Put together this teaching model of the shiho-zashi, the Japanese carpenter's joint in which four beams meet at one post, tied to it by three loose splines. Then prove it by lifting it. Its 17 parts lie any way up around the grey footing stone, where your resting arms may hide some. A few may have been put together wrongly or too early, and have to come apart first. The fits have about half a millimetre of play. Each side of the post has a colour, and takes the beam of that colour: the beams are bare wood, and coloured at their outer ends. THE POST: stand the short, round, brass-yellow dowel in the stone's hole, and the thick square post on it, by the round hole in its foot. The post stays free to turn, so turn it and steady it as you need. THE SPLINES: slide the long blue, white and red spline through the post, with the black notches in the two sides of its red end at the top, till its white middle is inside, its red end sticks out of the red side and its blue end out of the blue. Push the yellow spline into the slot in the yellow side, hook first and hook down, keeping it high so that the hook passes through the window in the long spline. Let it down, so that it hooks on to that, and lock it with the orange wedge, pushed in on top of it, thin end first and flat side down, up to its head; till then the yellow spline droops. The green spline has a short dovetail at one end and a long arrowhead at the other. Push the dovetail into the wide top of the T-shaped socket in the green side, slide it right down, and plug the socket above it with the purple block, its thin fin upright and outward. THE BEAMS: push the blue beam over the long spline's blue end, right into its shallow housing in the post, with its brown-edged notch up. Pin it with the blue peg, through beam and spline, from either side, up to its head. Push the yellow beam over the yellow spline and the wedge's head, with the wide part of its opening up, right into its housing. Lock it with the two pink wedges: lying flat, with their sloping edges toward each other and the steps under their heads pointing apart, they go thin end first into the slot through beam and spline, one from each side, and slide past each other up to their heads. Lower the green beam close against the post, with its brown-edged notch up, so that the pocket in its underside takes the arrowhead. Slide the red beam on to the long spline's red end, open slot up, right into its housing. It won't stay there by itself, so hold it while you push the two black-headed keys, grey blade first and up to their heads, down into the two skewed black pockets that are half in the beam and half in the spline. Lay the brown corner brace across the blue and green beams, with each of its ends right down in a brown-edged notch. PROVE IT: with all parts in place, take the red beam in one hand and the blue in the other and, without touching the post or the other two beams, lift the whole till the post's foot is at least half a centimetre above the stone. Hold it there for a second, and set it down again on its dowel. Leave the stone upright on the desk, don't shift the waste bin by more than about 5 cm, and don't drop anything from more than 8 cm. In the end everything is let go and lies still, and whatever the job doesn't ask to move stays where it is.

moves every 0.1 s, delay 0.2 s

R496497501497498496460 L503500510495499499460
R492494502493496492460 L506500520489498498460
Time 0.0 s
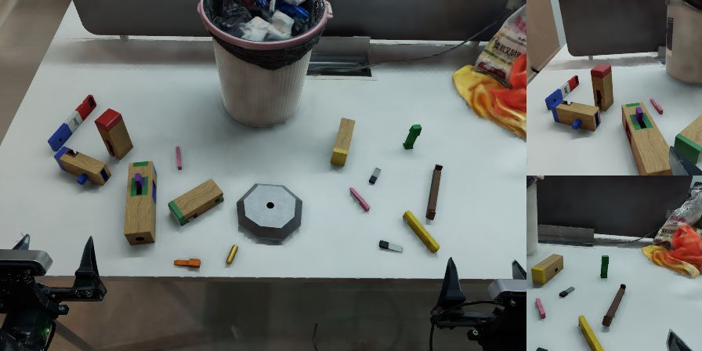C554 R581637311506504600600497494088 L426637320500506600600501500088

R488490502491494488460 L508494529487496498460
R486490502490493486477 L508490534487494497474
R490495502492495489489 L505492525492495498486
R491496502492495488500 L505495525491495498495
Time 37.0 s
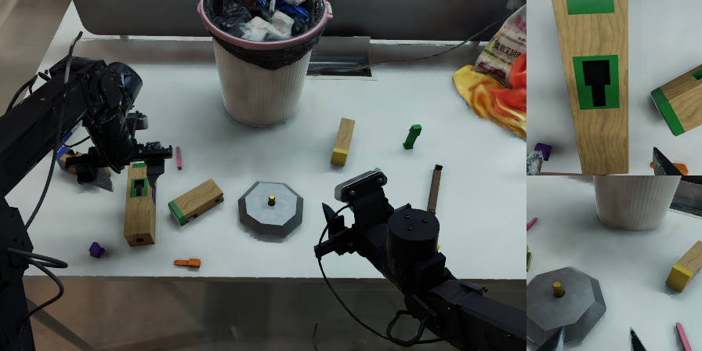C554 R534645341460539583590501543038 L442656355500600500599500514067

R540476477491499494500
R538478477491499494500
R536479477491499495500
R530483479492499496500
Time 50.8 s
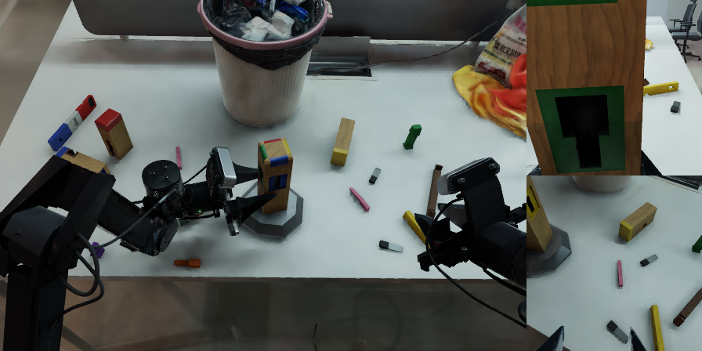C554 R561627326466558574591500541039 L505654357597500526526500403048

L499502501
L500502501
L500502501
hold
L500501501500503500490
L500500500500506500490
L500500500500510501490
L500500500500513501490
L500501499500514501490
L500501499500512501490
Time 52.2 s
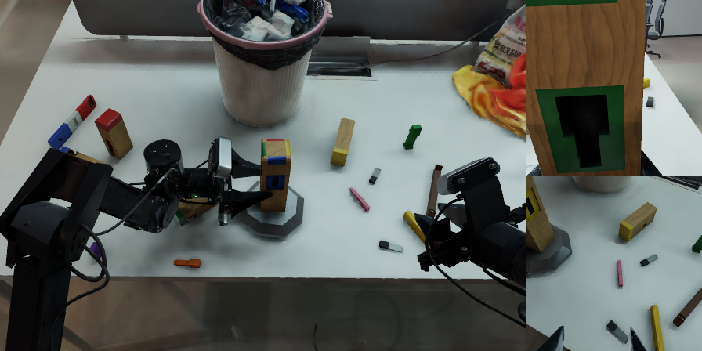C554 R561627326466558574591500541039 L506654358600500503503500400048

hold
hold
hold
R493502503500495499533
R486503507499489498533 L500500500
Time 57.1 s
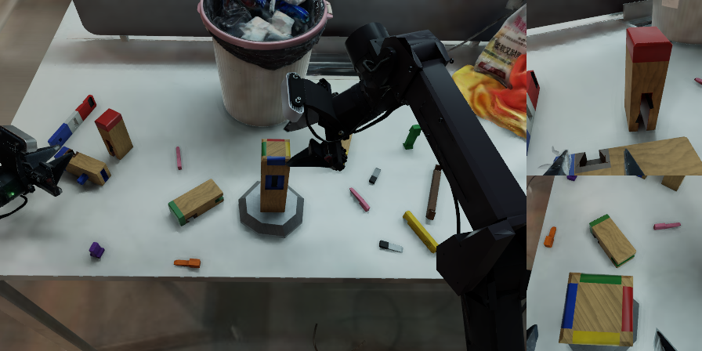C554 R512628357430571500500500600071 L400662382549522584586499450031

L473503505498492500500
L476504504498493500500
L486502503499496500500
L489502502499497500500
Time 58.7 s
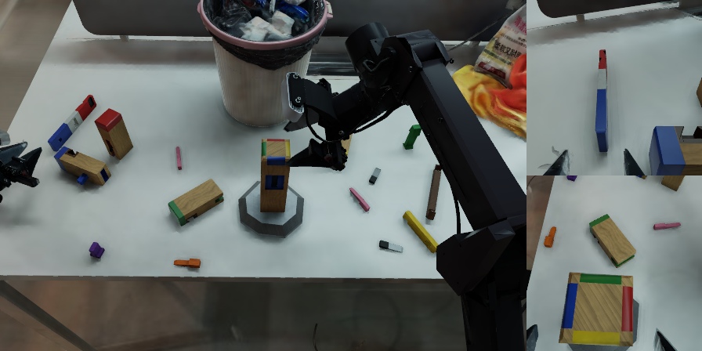C554 R512628357430571500500500600071 L382664386533526591594500466031

R486513499499501500500 L505513517
R486512500 L505512514
R490508502 L507507513
R495506503 L503504513
R496507502 L502506512501499501500
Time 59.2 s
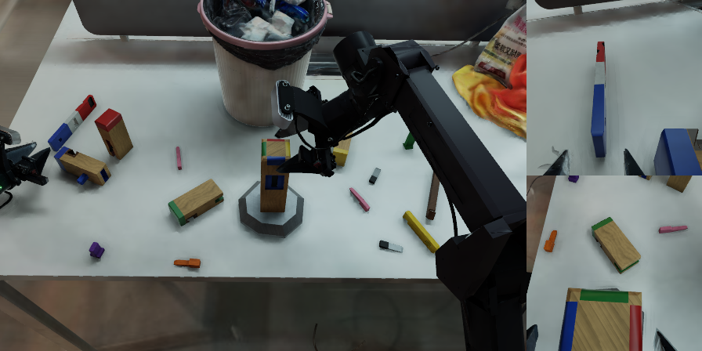C554 R508632357429571499500501600071 L384669390534527590594499465031

R495506501 L504506510
R496505502 L503503508
R498504502 L502502508
R500503502 L503502507
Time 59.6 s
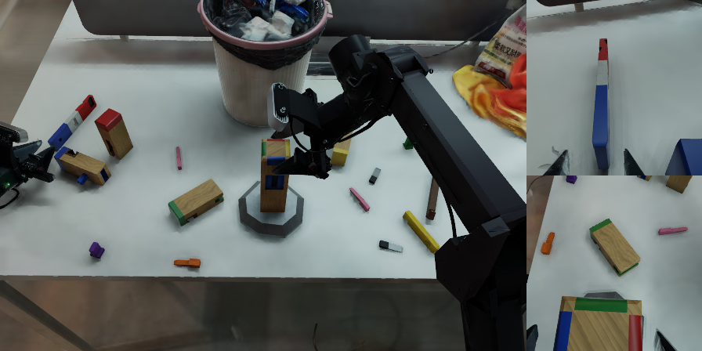C554 R506633357429570499500501600071 L385672394532527591594500466031

R501503502 L502503507
R501502502 L502503507
R501502502 L502501506
R500502501 L502499504
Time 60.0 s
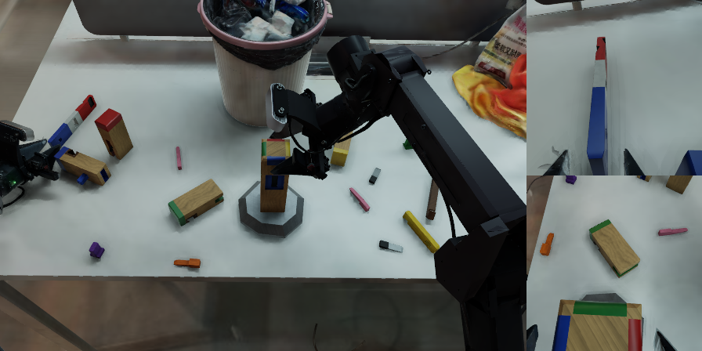C554 R506633357429570499500501600071 L386674396533527591594500466031

L501498502
R500501500501500499463 L501498501
R500501500500500499463 L501498501
R500500500500500500476
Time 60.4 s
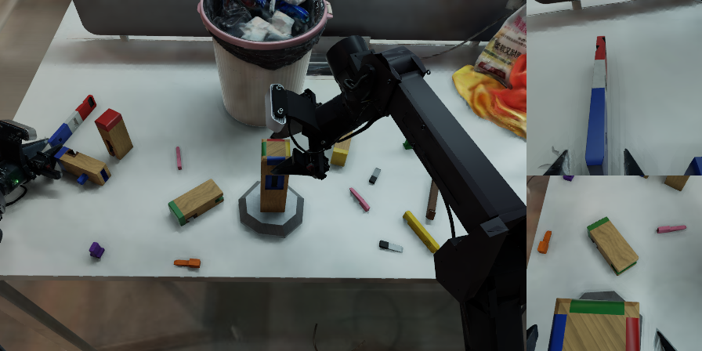C554 R506634357430571500501500600065 L386674397533527591594500466031

R500500500500500500487
R500500500500500500487
R500500500500500500487
L500500500501500500469
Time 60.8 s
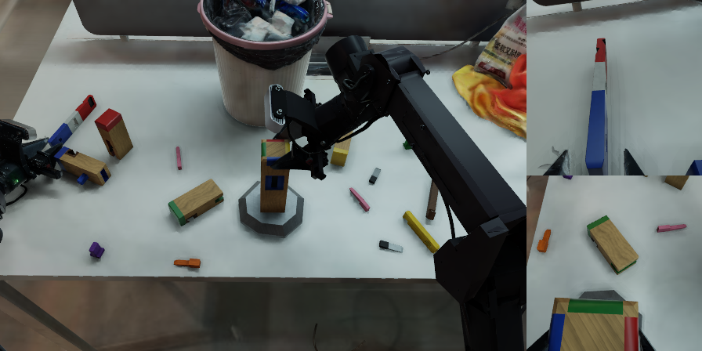C554 R506634357430572500501500600048 L386674398533526591594501466031

L500500500500499500469
L500500500500500499482
L500501499500500499491
L500501499500500499491
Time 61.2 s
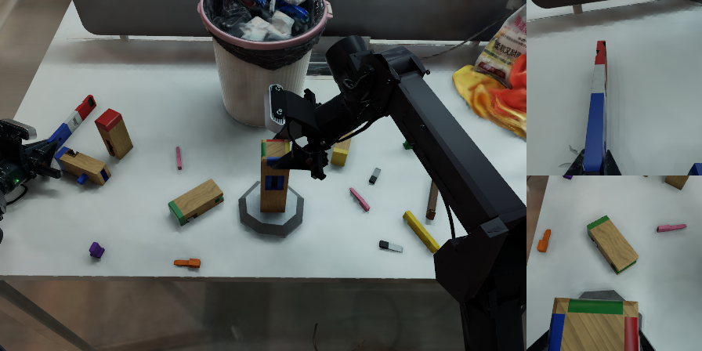C554 R506634357430572500501500600048 L386674398532525591594501466010

L500501499500500500491
hold
hold
hold
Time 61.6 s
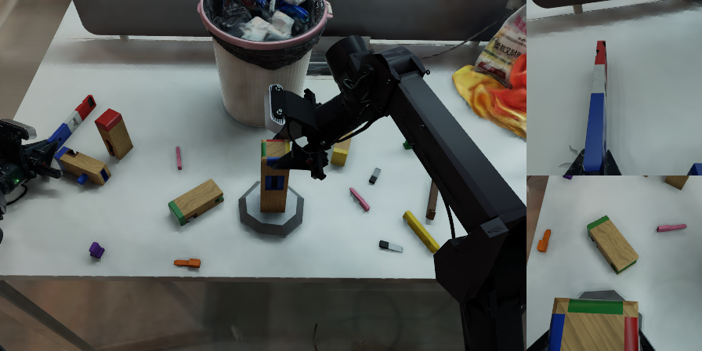C554 R506634357430572500501500600048 L386674398532525591594501466010

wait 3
R500500500500503500490 L502486498
R500500500500505500490 L505471496
R500500501500505500490 L504471497
R499500501500506500490 L508468493501499500491
R499500501500508500490 L515472484499498499491
R499500501500510500490 L518467481
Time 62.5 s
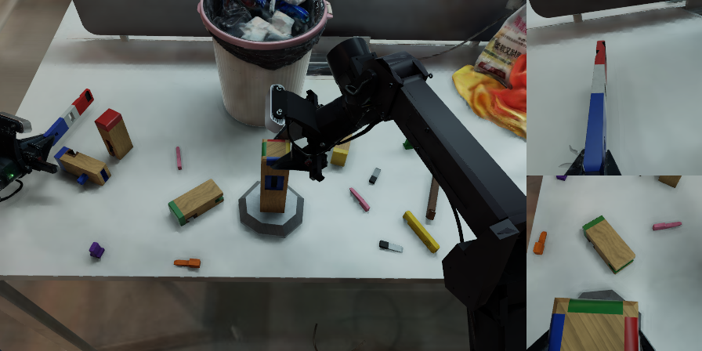C554 R506634357430571504505500600048 L387667396532526591594500467010

R499501501500507500490 L511473490
R499501501499506500490 L512477489501498500491
R499501501500507500490 L515478482500497498491
R499501501500508500490 L519470479
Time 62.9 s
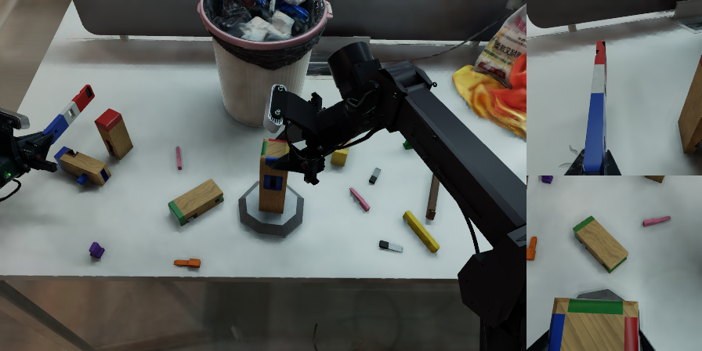C554 R506634357431571511515500599048 L392659389531527591595499468010

R498501501500505499490 L512476489
R499501501499504500490 L514480488501498499491
R499501500500504500490 L519482482499497498491
R499501500500504500490 L523475478
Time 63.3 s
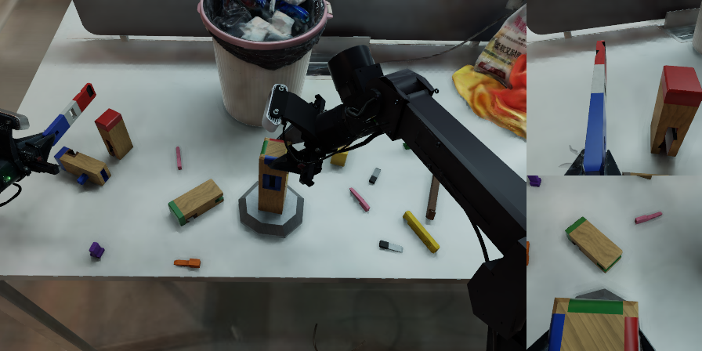C554 R506634357432571515522500598048 L398652382530527592595497470010

L515481488
L517486488501498499491
L522488484501496499491
L529481481502496499491
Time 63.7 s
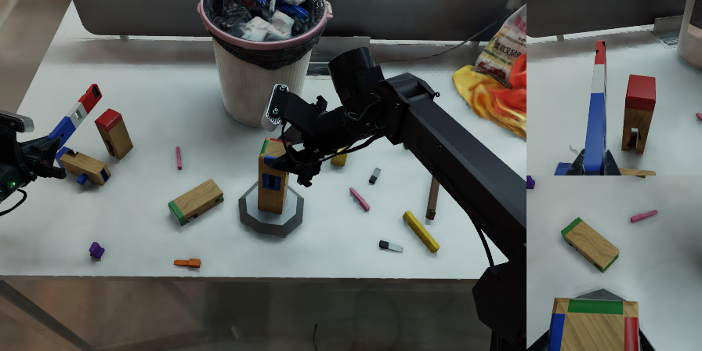C554 R506634358432571518526500597048 L405646375528527592596495472010

L518484489503497500491
L518487490503496500491
L523490487503495500491
L532486484504496501491
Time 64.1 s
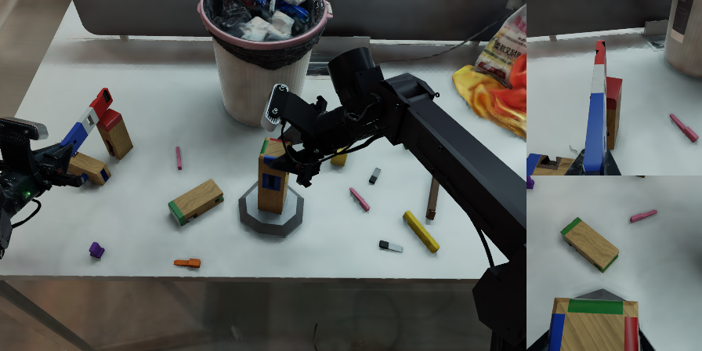C554 R506634358432571518526500597048 L414643369525527593597494475010

L519487491505497501491
L519490491504497501491
L524492488504497501491
L533490485504499501491
